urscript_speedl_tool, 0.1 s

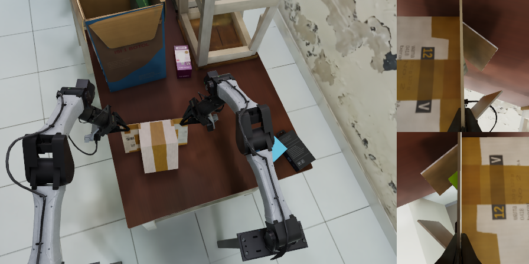R 34 963 441, -75 55 -36, 18 -36 -92, 2. L -175 949 401, 75 66 -7, -23 36 90, 2. Camera 1103, 9 92 39, 100 -9 0

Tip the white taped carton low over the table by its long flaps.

speedl(in_tool([0.007, 0.016, 0.006, -0.08, 0.00, 0.06]), a=5) # right
rq_move(255) # right
speedl(in_tool([0.010, -0.014, 0.006, 0.03, 0.00, -0.05]), a=5) # left
rq_move(255) # left
